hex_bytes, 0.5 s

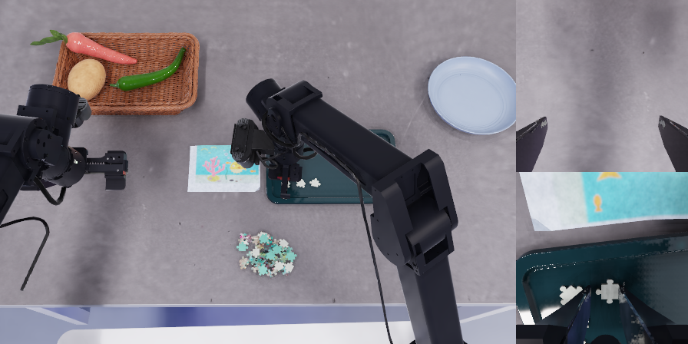R 67 830 385, 2 100 4, 10 -4 99, 22. L -275 709 308, 0 97 24, 100 0 2, 87. Camera 848, 1 91 41, 100 -1 0

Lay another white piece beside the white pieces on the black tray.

7DE5B376A8948268DDC12800800800800800800000
